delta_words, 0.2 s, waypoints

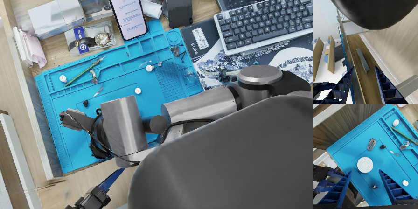R -144 822 81, -34 93 10, 27 0 96, 72. L -112 924 -25, 63 34 70, -35 93 -14, 52. Camera 884, 0 98 18, 100 0 0

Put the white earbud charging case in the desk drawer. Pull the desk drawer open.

R away 1 tipaway 0 close 1 L right 1 up 1 away 1 tipaway 0 close 2
